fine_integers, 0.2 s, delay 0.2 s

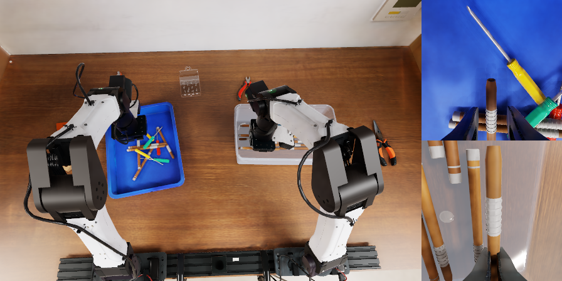R 334 -134 40, -14 3 -99, -99 4 14, 7. L 383 257 37, 1 -1 -100, 11 -99 1, 23. Camera 67 30 794, 37 -2 -93, -3 -100 1
33389,-13360,4016,21116,-22082,-1739,673,38289,25723,3651,31305,1757,121,2345

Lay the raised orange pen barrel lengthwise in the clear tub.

32821,-13574,2656,20817,-21809,-1891,44,37761,25631,2307,31328,1759,-310,2254
